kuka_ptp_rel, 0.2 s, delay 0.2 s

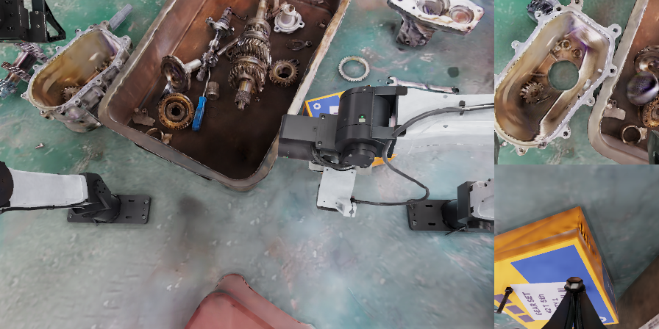R joints 81 97 82 -78 14 -93, 87 -117 138, 24 -8 -97, 11 99 -5, 5. L joints 12 77 97 -85 5 11, 270 441 295, 43 -1 -90, -1 -100 0, 98. Camera -114 6 705, 31 8 -95, 3 -100 -8

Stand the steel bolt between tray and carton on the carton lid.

R: PTP_REL {A1 1.40, A2 -1.36, A3 -4.50, A4 1.25, A5 7.74, A6 2.65}
R: GRIP(0.0)
